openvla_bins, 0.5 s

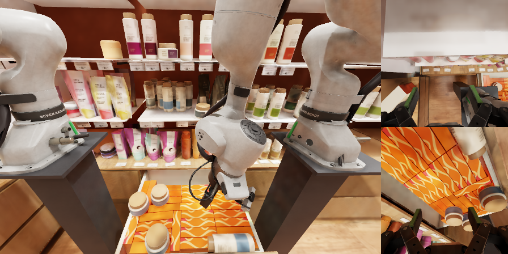R 68 262 521, -22 74 63, -54 45 -71, 86. L -699 -354 432, -1 55 84, 100 -2 3, 91. Camera 851, 1 -89 -46

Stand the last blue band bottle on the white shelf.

140 170 115 93 101 93 240 128 128 128 128 128 128 255
